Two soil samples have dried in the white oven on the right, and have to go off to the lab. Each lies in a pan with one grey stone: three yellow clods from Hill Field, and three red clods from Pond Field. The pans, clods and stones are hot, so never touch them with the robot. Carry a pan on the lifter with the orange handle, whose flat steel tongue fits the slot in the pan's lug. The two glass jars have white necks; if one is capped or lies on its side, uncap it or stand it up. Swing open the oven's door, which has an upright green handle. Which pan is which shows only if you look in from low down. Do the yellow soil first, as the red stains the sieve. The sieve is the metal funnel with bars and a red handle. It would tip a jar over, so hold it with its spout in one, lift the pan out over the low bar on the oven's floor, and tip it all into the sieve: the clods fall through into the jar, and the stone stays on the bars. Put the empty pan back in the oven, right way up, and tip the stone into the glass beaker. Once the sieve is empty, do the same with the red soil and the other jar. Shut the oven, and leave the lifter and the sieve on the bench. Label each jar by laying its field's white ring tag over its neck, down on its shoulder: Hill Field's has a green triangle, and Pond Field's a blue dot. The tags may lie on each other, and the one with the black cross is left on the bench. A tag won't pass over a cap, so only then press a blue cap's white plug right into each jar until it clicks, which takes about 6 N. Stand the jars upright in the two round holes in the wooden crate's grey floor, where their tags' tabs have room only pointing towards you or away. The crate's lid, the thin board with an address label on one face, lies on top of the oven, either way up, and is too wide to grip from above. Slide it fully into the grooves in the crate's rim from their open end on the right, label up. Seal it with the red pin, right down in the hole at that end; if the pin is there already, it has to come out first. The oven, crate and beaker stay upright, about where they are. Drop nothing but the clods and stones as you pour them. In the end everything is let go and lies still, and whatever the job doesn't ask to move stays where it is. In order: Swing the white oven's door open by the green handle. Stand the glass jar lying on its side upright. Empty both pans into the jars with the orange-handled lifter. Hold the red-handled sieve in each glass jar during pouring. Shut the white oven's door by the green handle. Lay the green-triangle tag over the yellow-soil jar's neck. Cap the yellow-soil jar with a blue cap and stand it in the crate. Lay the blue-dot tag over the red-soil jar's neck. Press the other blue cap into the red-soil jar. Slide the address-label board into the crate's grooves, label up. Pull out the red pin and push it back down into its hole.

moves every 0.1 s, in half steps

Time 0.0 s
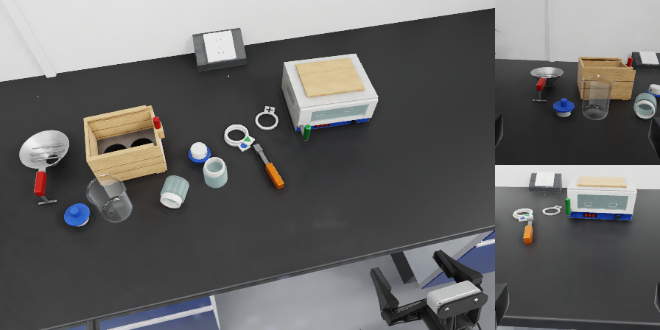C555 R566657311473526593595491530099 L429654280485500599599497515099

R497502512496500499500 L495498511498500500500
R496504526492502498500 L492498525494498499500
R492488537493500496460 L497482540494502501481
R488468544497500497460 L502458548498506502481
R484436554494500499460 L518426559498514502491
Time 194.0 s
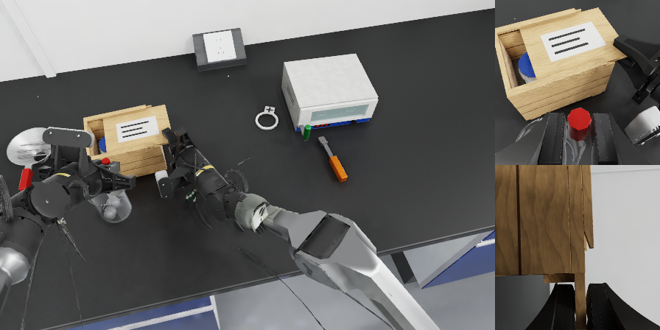C555 R452674389440502580494400499006 L436651351514562577599497485015

R497496497
R497498497
R498498498
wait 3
R498498498500500500529
R498498498500500500528
R500498500500500500519
R503496503
R502496502
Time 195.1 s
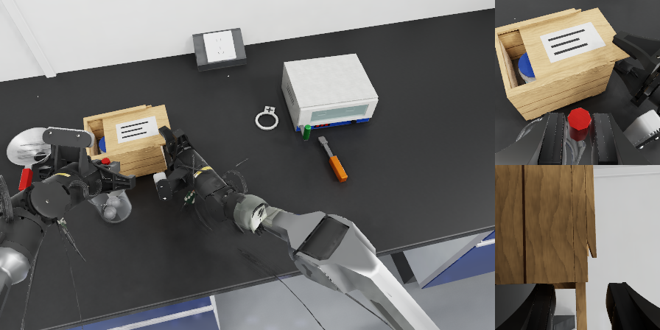C555 R451674388439503579494400499033 L436651351514562577599497485015

R503496503
R503496503
R523490509504500501500
R541484517506500499500
R556486523
R562490526
R548498523493498513500
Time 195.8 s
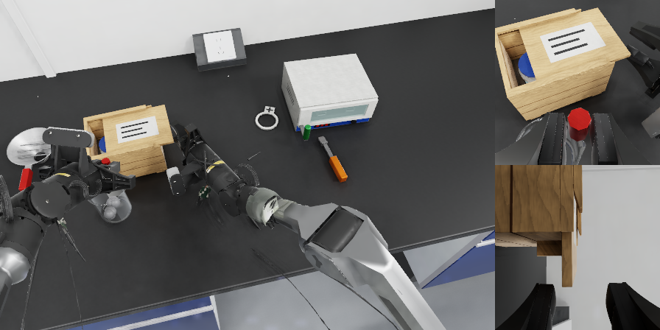C555 R459672391438503579493400498033 L436651351514562577599497485015

R535506518481494520500
R521502515468490532500
R513498517460488540500
R510496519453486545500
R508494518451486547500
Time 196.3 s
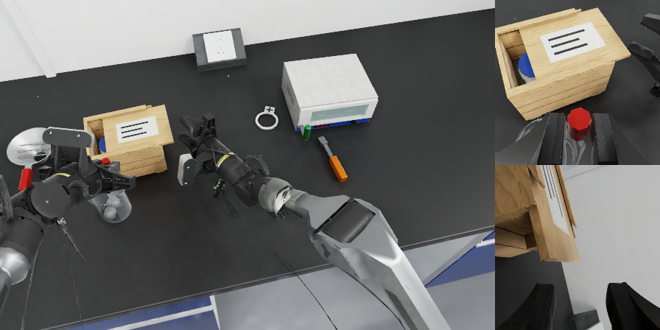C555 R461671392433505574512402518033 L436651351514562577599497485015

R510490521449488546500
R510488521449490544500
R510490521453492539500
R510490519455494535500
R507492516463496529500
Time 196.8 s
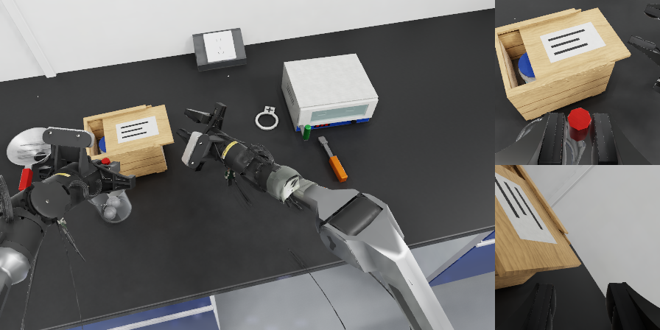C555 R461666393426508567535420549033 L436651351514562577599497485015

R504492511470500524500
R504494509480502516500
R504498509490504510500
R504498509494504507500
R504498509497504505500
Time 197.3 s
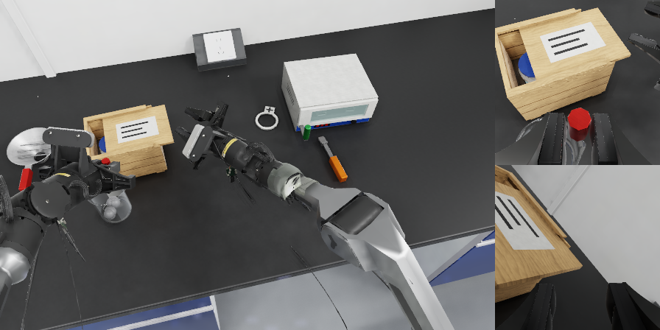C555 R461665394424509565541429558033 L436651351514562577599497485015

R506498510497504505500
R506500510495504505500
R505502507495502503500
R505504507
R505504505
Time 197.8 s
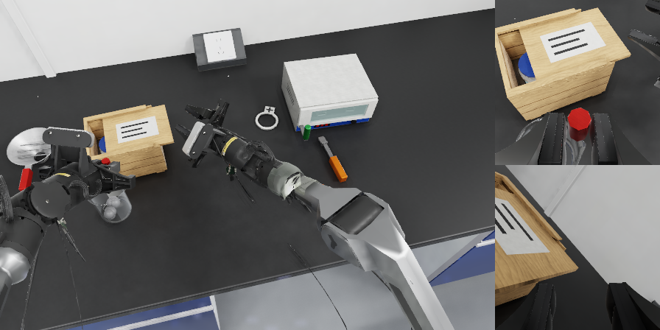C555 R461663394425509565543431558033 L436651351514562577599497485015

R503506503
R502508502
R500506500
R500506500
hold
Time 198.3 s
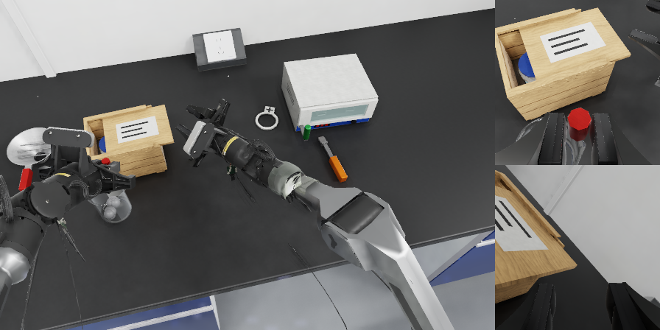C555 R462664395425509566543431559033 L436651351514562577599497485015

hold
hold
hold
hold
R489506495
R477512491498502502500
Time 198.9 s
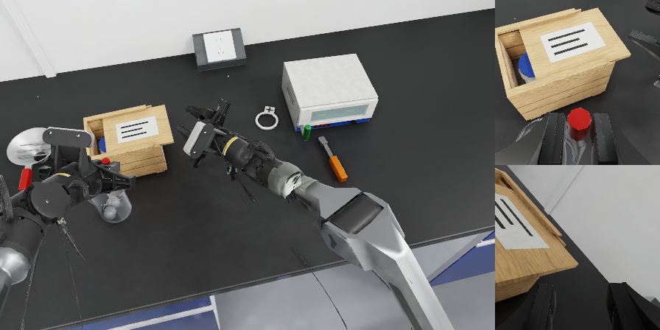C555 R462665395425509566543431559033 L436651351514562577599497485015

R470510487
R465506484
R461498481
R465494484
R465494484
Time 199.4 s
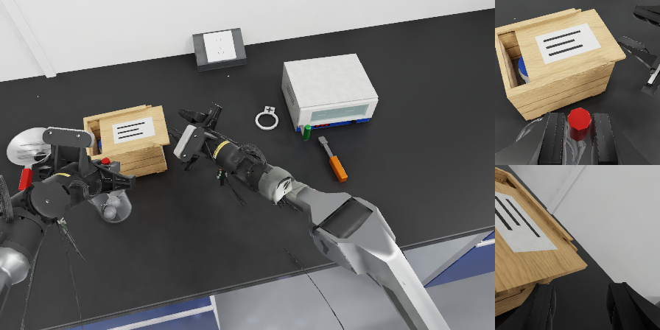C555 R457666394426510567544432559033 L436651351514562577599497485015

R465496484
R465496482
R465496482
R469496483
R471496483
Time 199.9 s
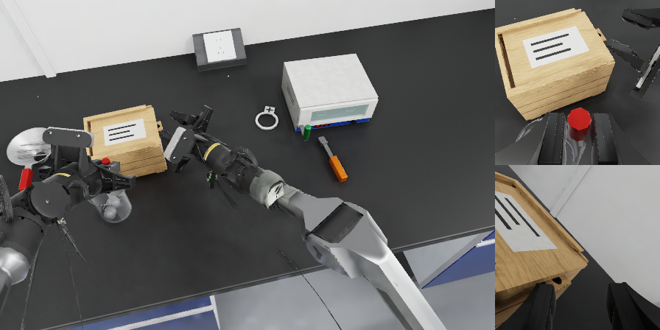C555 R452666393426510567544432559033 L436651351514562577599497485015

R473494484
R475492484502496500500
R471494481
R470496479
R470496477
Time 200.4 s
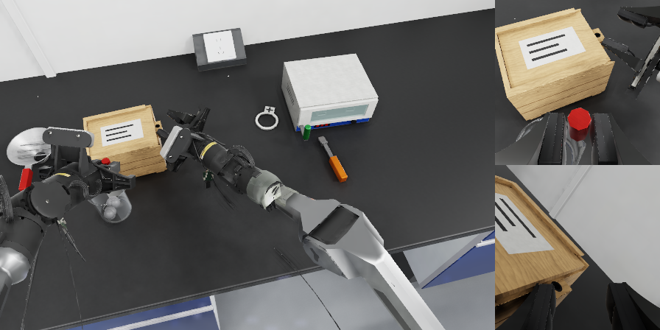C555 R450666394427510567545432559033 L436651351514562577599497485015

R471498475
R477490476504494501500
R480482477506494499500
R496474483506494499500
R511464488506494499500
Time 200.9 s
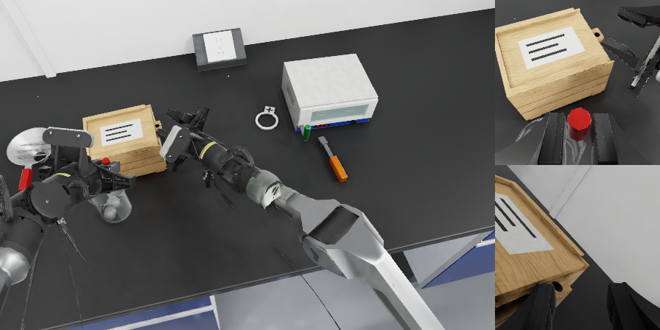C555 R450666393427511567544432559033 L436651351514562577599497485015

R538458502504498499500
R563452520504502501500
R595452552502512502500
R616456570502516502500
R623460576503518503500
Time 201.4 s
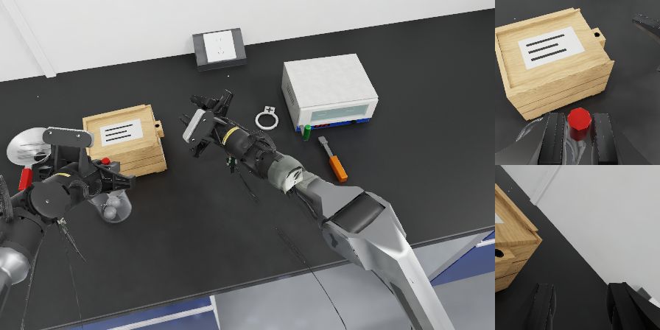C555 R466660402431512572547432557033 L436651351514562577599497485015

R621466574503518503500
R603466564505516503500
R586464554505514503500
R562468536505510503500
R543468526507506504500
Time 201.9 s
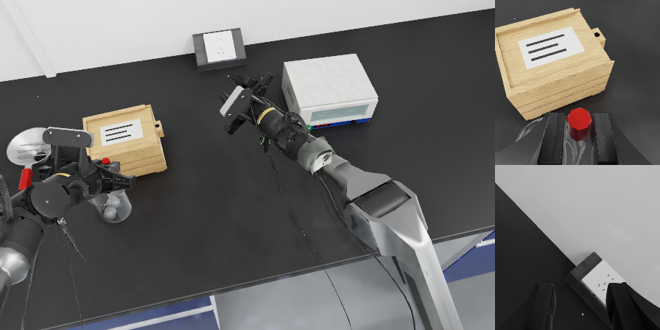C555 R487658416441512580553432550033 L436651351514562577599497485015

R520470513507502504500
R505470503505500503500
R497474497506498501500
R495478495506498501500
R495478495506498501500
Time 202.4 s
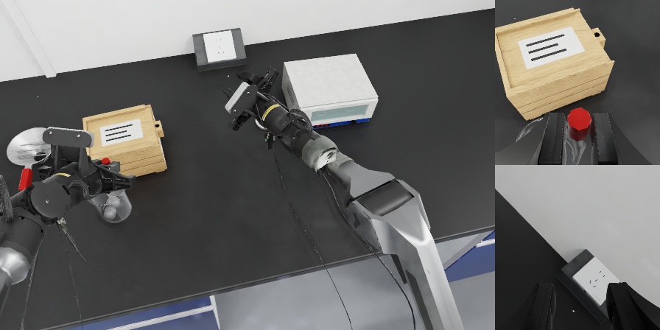C555 R489657418442511580554432549033 L436651351514562577599497485015

R495478495
R495480495
R495484495
R497492497
hold
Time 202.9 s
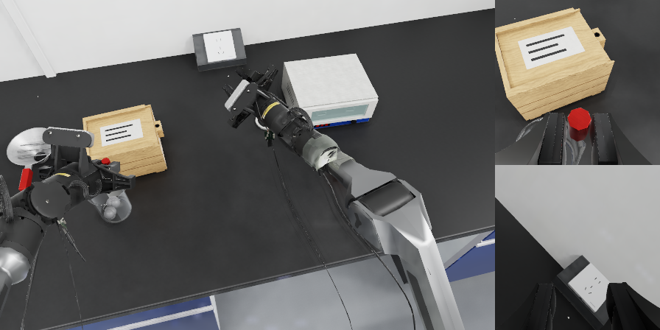C555 R489654417441509580554431547033 L436651351514562577599497485015

hold
hold
L513506525500502502490
L525512553499504506490
L537514584
L547514602503500505490
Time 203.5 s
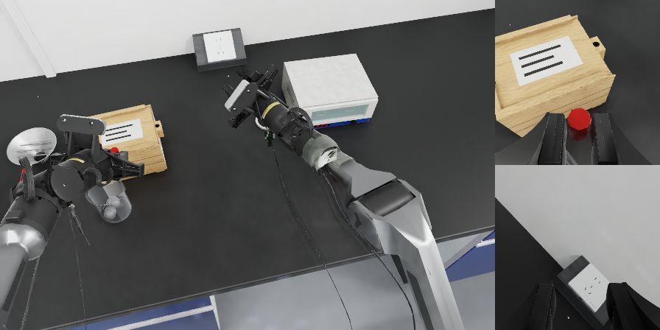C555 R489654417441509580554431547033 L438654361513563577599499484015

L550510607506498501490
L549504605510496502490
L542496589512496501490
L537490576512496501490
L524478557513496499490
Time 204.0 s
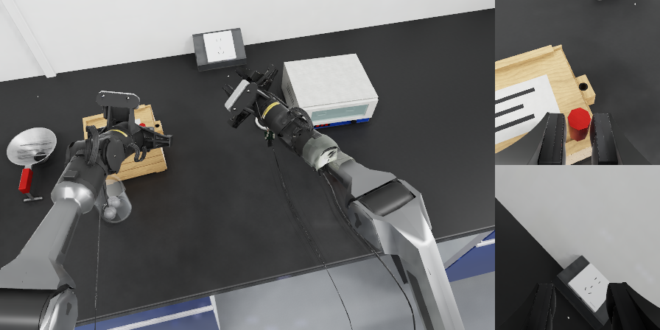C555 R489654417441509580554431547033 L447661381511561578599499487015

L516468540513496497490
L509462523513496499490
L506460510512498501490
L505460503510500502490
L506460501510502502490
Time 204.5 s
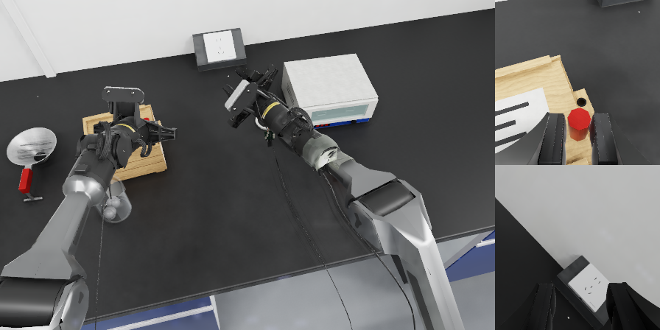C555 R489654417441509580554431547033 L448661385509560579599498490015

L506460501510502502490
L506460499510502502490
L506464501510502502490
L504466501508502502490
L502472500508500502490
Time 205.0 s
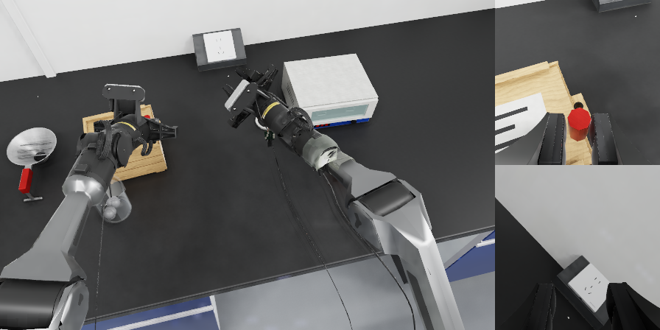C555 R489654417441509580554431547033 L448659385509559580599499489015

L500482502
L500492502
hold
hold
hold
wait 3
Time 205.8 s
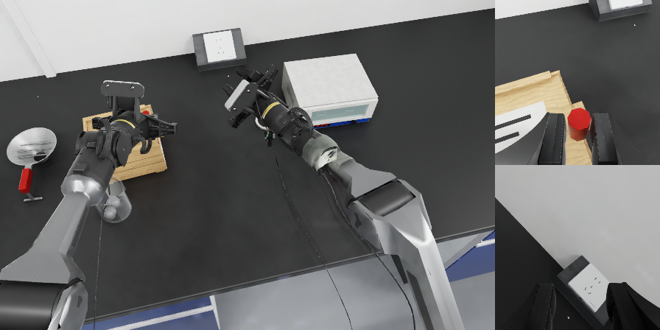C555 R489654417441509580554431547033 L448657385509557582599500489015

L500504498
hold
hold
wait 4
L502508517498500500490
L503518533
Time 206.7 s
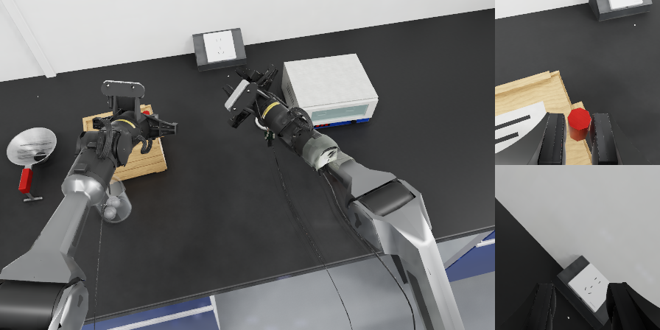C555 R489654417441509580554431547033 L448657386509557582599500489015

L504526546
L504538548494500499490
L502542535
L501538523498500500490
L502524511
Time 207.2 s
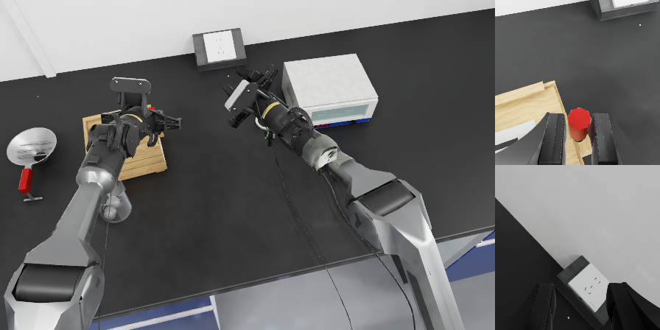C555 R489654417441509580554431547033 L449663394509557582599500489015

L501508506
L501502504
L502504502
L500504502
L500504502
L500504502
hold
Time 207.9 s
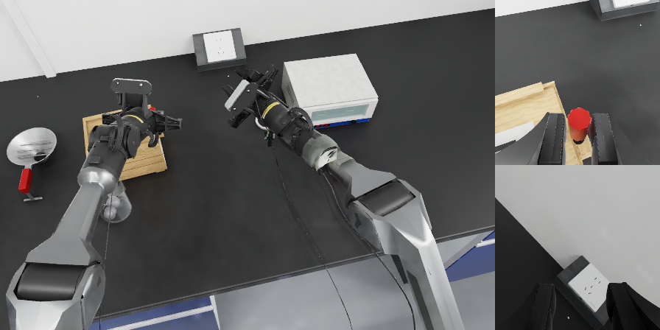C555 R489654417441509580554431547033 L449664394509557582599500489015

hold
hold
L500496500
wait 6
L500502500
L500506500
L500510500
L500518500
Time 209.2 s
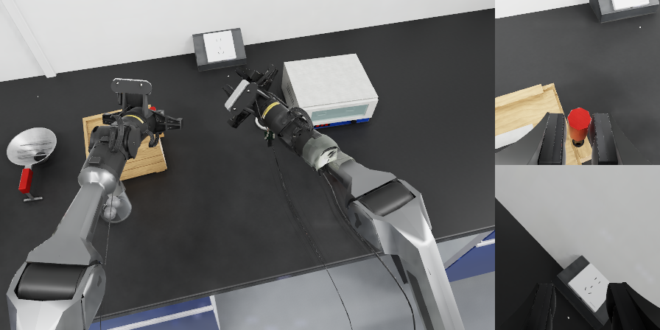C555 R489654417441509580554431547033 L449664395509556582599500489015

L500522498
L501526496
L501530496
L503530497
L502530498
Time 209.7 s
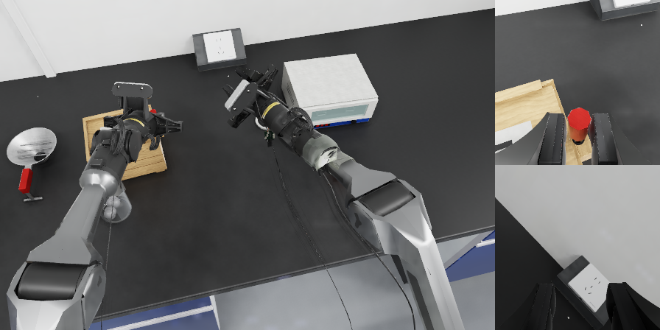C555 R489654417441509580554431547033 L449666395509555583599499489015

L502532498
L502534498
L502536500
L502530500
L502526498
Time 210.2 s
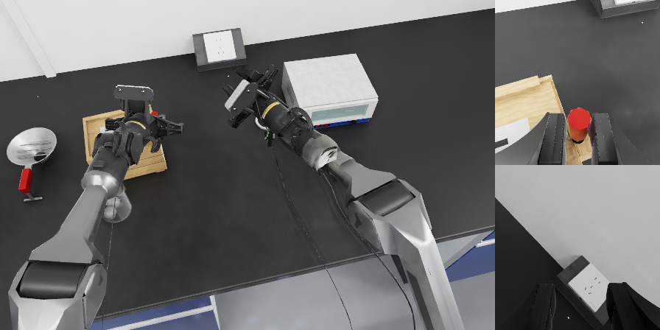C555 R489654417441509580554431547033 L449668395509555583599499490015

L502526498
L502526500
L502526500
L502526498
L502524498
L502524498
L502524498
L500524498
L502514492494500501490
L501504486492500500490
L501504486492500500490
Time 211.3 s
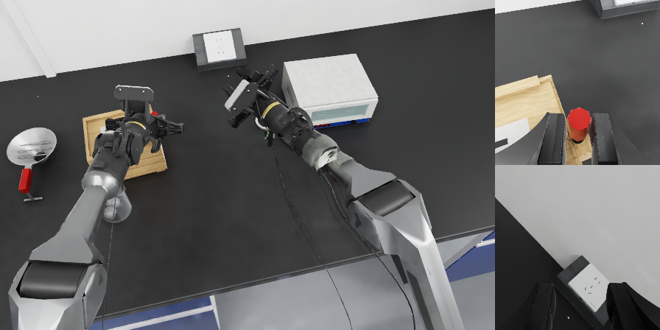C555 R489654417441509580554431547033 L449668395509555583599499490015

L501506486494502501490
L500508492
L501514494
L501514494
L501516494
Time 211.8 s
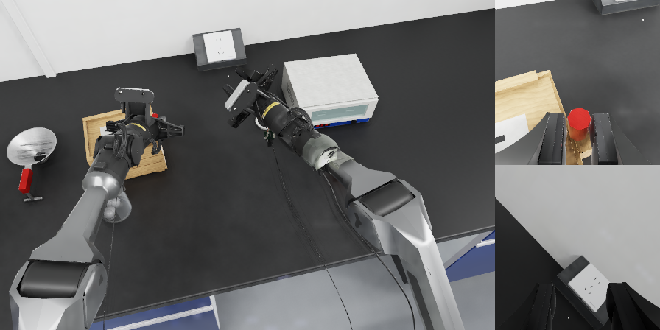C555 R489654417441509580554431547033 L449670395509556583599499489015

L501516496
L500514498
L501508496
L501506496
L501506496
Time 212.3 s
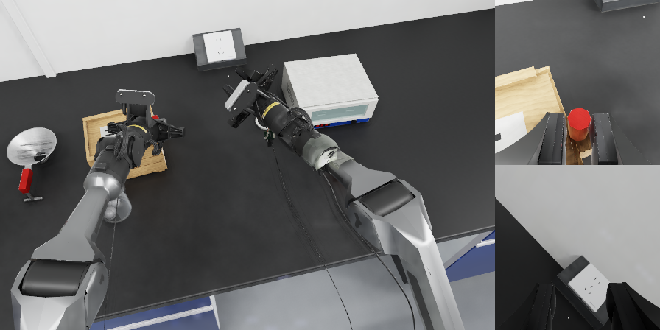C555 R489654417441509580554431547033 L449671395510556582599499489015

L501506496
L501506496
L501506496
L501504496
L501504496
L501504496
L501504496
L501504496
L501504496
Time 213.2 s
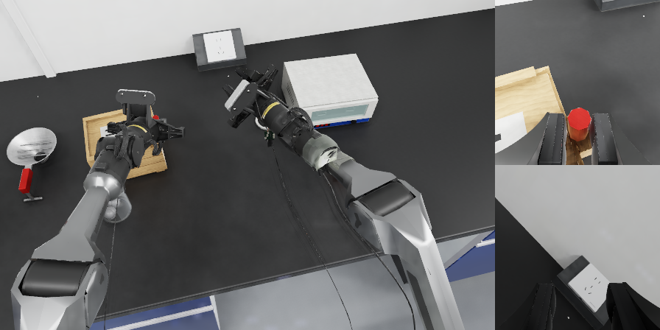C555 R489654417441509580554431547033 L449671395510556582599499489015

L501504496
L500504498
L500504498
L500504498
L500504498
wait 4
L500502498498498500522
L500502498498500500522
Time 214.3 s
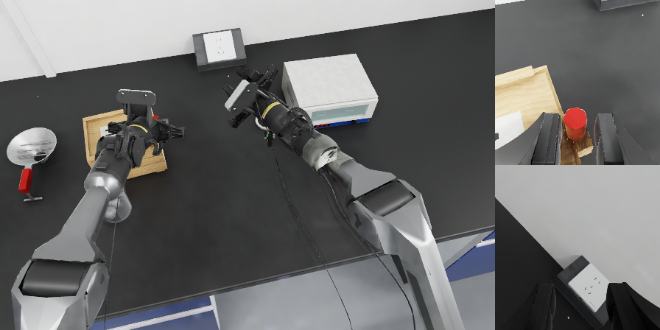C555 R489654417441509580554431547033 L450671395510556582599499489021

L498502500500500500515
L490502500
L490502500
L490502500
L490482481498498500500
L490462463
L488444442
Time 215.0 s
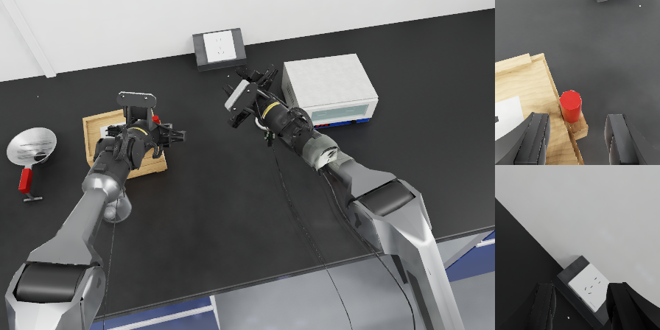C555 R489654417441509580554431547033 L450671390510560579599499488036

L492422433506498499500
L494414433512500501500
L497412438516500500500
L497426456516500501500
L498442473514500501500
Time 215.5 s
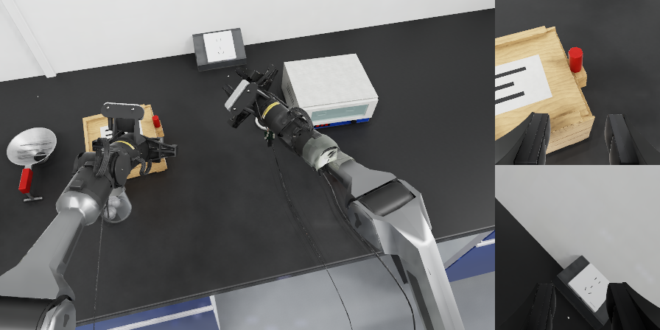C555 R489654417441509580554431547033 L449662374510562578599498489036

L500456492514500501500
L501464504514502501500
L503466513514502501500
L502466517514500501500
L502466517515500499500
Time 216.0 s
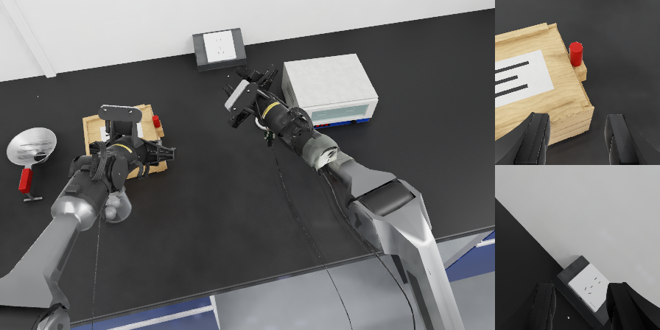C555 R489654417441509580554431547033 L448661372510562578599498489036

L503466515515500499500
L503470513512500501500
L502476511510500500500
L501484506506500499500
L501488504
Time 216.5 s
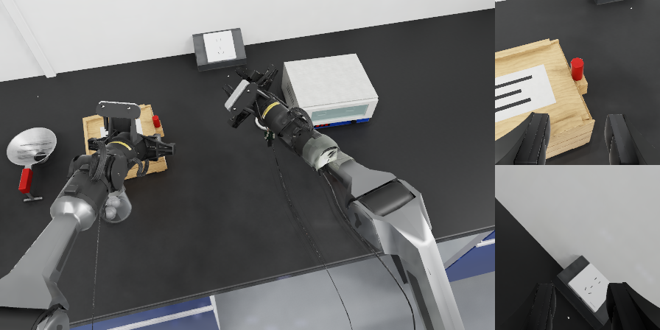C555 R489654417441509580554431547033 L448659374509558581599499489036

L502492502
L502496502
hold
hold
hold
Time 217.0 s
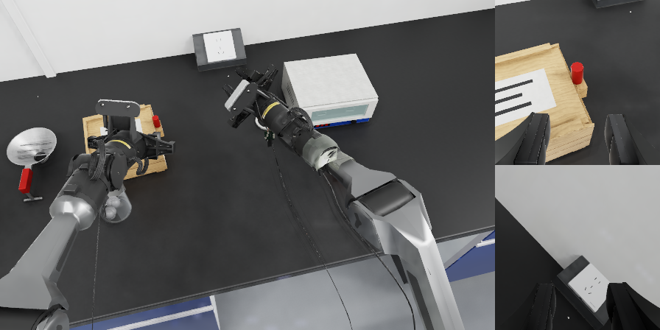C555 R489654417441509580554431547033 L448658374509557581599499489036

hold
hold
hold
hold
hold
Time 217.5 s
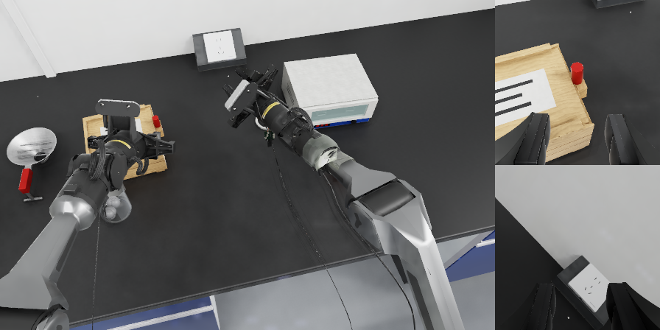C555 R489654417441509580554431547033 L448657374509557581599499489036

hold
hold
hold
hold
hold
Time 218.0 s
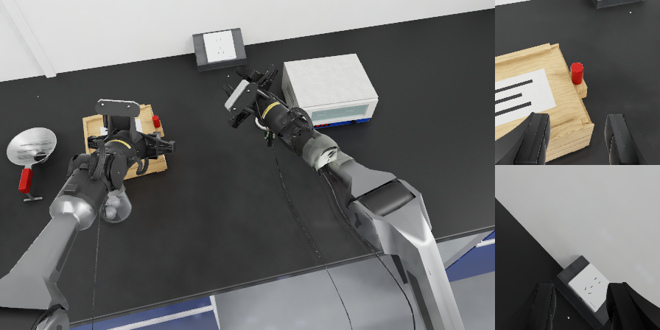C555 R489654417441509580554431547033 L448657374509557581599499489036

done
